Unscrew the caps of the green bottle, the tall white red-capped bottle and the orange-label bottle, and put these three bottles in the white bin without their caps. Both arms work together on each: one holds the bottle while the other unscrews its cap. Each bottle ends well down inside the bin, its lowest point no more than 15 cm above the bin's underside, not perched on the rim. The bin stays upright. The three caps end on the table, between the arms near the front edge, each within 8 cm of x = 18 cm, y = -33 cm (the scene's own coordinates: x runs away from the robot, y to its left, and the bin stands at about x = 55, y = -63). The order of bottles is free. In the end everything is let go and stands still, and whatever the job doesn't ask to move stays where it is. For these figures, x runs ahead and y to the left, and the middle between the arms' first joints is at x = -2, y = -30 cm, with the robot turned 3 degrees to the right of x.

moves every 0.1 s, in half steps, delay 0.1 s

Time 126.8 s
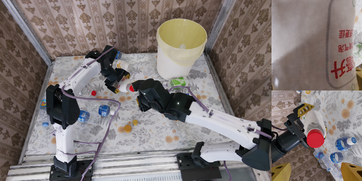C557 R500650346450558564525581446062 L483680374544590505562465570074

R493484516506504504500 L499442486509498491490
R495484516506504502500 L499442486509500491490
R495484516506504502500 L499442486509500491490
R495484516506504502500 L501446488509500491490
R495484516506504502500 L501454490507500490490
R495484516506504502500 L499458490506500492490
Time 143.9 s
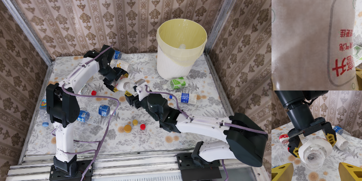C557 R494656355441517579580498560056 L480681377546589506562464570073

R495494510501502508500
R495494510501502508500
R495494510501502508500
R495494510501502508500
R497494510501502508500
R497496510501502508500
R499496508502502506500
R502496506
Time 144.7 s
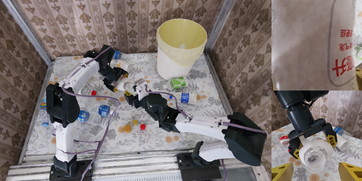C557 R493655355441516579580499560056 L480681377546589506562464570073

R502498506
R502498506
R502498506
R502500506
R502500506
R502500506
R502500506
R502500506
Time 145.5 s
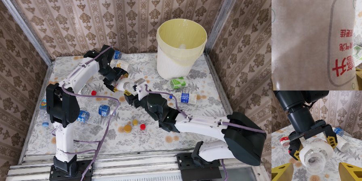C557 R493655356441515579580500560056 L480681377546589506562464570073

R502500504
R502500504
R502500502
hold
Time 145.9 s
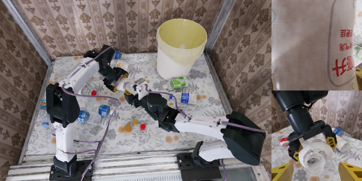C557 R493655356441514580581500559056 L480681377546589506562464570073

hold
R498504504
R494506508498500498500
R485512515
R479514521496500496500
R479514519
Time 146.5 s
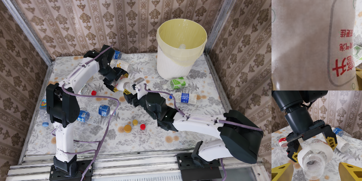C557 R492656358442515580581500559056 L480681377546589506562464570073

R483512515498500496500
R490506505
R494504502
hold
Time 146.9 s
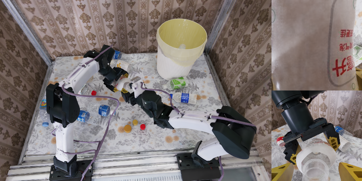C557 R489658360443517580581500558056 L480681377546589506562464570073

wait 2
R498500500500498498492
R498500500500500498492
R498500500500500498495
hold
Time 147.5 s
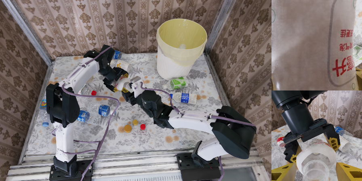C557 R489657360443517580581500558049 L480681377546589506562464570073

R500504498
R500506498
R500504498498498498460
R500506498498498498460
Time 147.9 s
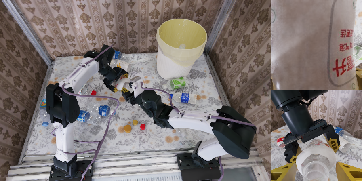C557 R489657360443517580581500558040 L480681377546589506562464570073

R498506498498498498470
R500506498498500498478
R500506498498500498478
R500506498498500498478
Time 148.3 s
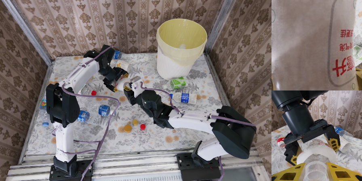C557 R489657360442517580581500558023 L480681377546589506562464570073

R500506498 L500502500500500500521
R500504498 L500500500500500500521
R500504500 L500500500500500500519
R500504500
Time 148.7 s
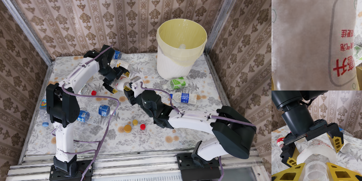C557 R489657360443517580581500558023 L480681377546589506562464570092

R500506498
R500506498
R500506498 L490480499
R500506498 L478458497
R510506501498500496490 L458440491498498502500
R520506501496502494490 L443436480496496502500
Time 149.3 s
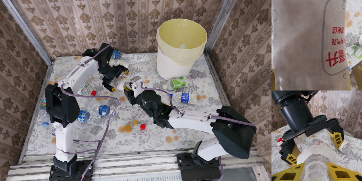C557 R489657360443517580581500558023 L479678379546589507561462570092

R528506502495504492490 L438442470492496503500
R554500507491508487490 L440456460490496503500
R578486509491512487490 L445458456494496502500
R578480509491510489490 L455462459496496500500
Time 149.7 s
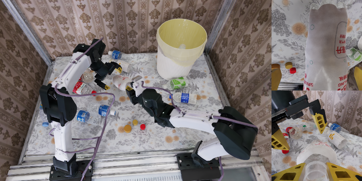C557 R493658362446521582583498555023 L470673378544590506559467574092

R572466509493510492490 L470464462
R562464508493508490490 L486470469
R556456510495508492490 L496478472
R549438511498506496490 L498482474
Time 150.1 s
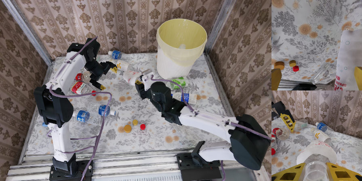C557 R505652366455524586588497547023 L466671377543590506557468576092

R543430511500506498490 L498482474
R541424511500504500490 L500482474
R530442504500502498490 L499480478
R532442504500502498490 L501480482
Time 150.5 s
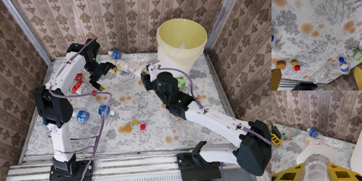C557 R512641371461522589591498541023 L465671375543590505557468576092

R532440504502502498490 L501482484
R537428510502504500490 L501482484
R530438504 L501482484
R530436502504502500490 L501482484
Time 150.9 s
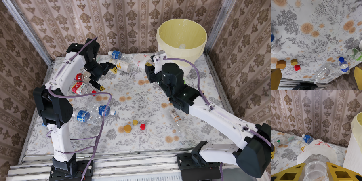C557 R516631374465520592593499536023 L465671375543590505557469576092

R532436504502504500490 L501482484
R538426508502506500490 L501482484
R530438506 L501482484
R528446508502502498490 L501482484
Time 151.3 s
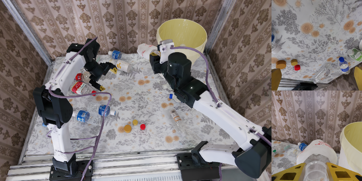C557 R522618377470515594595500531023 L465671375543590505557469576092

R525458512498504496490 L501482484
R529448518498504498490 L501484486
R521458511 L503490492
R527462514496504496490 L502498496
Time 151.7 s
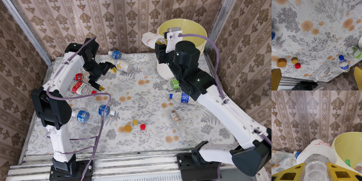C557 R527606380475511596597502525023 L465668374544590506557467575092

R531464516492504496490 L502504498
R539456524492506496490 L502504498
R529472514492504496490 L502504500
R535486514486504493490 L502504500
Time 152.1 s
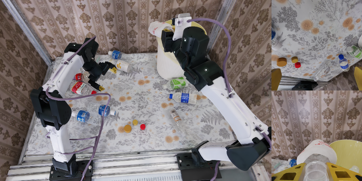C557 R533596384481509598598503519023 L465668373544590506557467575092

R545496521479504489490 L502504500
R558494532477508489490 L502504500
R562516536471506488490 L502504500
R558542536463504488490 L502504500
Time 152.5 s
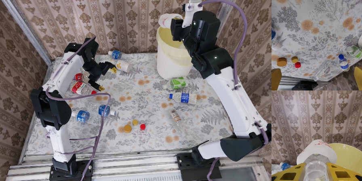C557 R543589390489513599599502511023 L465668373544590506557467575092

R546558533459500487490 L502504500
R536580534455496489490 L502504500
R528594532454492491490 L502504500
R528600534452492493490 L502504500
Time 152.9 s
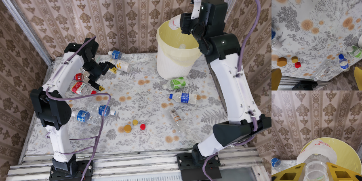C557 R553593397495527596600500505023 L465668373544590506557467575092

R515582521462492496490 L500504500
R513578521464490496490 L500504500
R517578519464490496490 L500504500
R528578530462492498490
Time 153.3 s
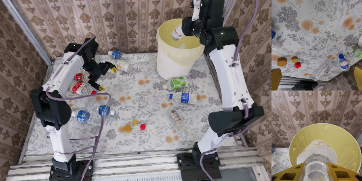C557 R558604404496543590600500504023 L465668373544590506557467575092

R521570521466492496490
R515582519464490496490
R511588517462490498490
R516590525462492498490
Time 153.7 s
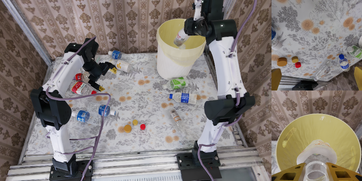C557 R562611410497553585600500503023 L465668373544590505557467575092

R514600529460492497490
R506612524460492497490
R499606514462490498490
R496606508464490500490
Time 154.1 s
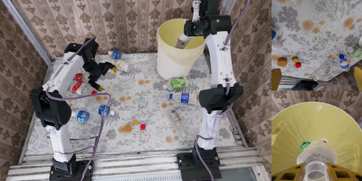C557 R566624418498566576600499503023 L465668373544590505557467575092

R495598512470492500490
R496592508472492500490
R496588508474492500490
R496586506474492500490
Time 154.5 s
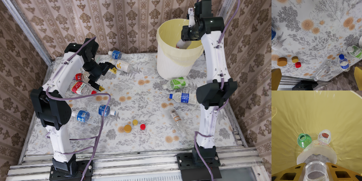C557 R566635421498573568600499504023 L465668373544590505557467575092

R496578504476492500490
R496566500478492499490
R496544494484492499490
R497538490486494501490
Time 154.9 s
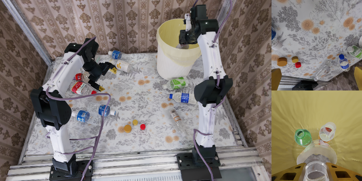C557 R565645424498578563600499504023 L465668373544590505557467575092

R497536488486494501490
R497542490484494501490
R497542492484494501490
R497546492484494501490
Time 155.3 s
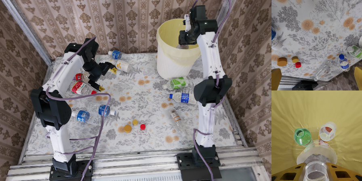C557 R565646424498578562600499504023 L465668373544590505557467575092

R497546492484494501490
R497544490484494501490
R497544490484494501490
R497542490484494501490
R497542488484494501490
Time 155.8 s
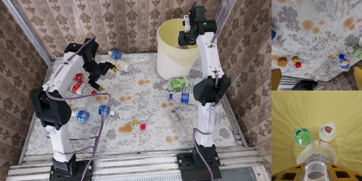C557 R565647425498579561600499504023 L465668373544590505557467575092

R497538488486494501490
R497532486486494501525
R497532486486494501525
R497528486488494501521
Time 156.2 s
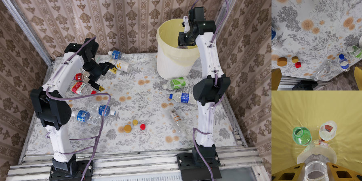C557 R565649425498580560600499504035 L465668373544590505557467575092

R497528486488494501500
R497528486488494501500
R497528488488494501500
R497528488488494501500
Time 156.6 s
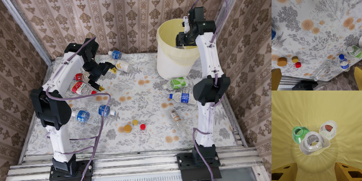C557 R565649425498580560600499504046 L465668373544590505557467575092

R497528488488494501500
R497526488488494501500
R497526488488494501500
R497526488488494501500
